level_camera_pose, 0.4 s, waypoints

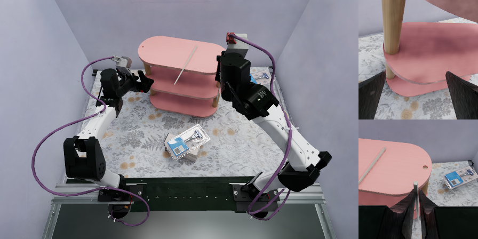R 150 505 524, 8 15 99, 100 1 -8, 6. L -180 694 632, 52 17 84, 84 -26 -47, 91. Camera 949, -2 86 51, 100 2 0
R537626381508515599600501492006 L455673408552517584584474453091

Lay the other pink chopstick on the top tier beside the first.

R523616385490517598599500510000
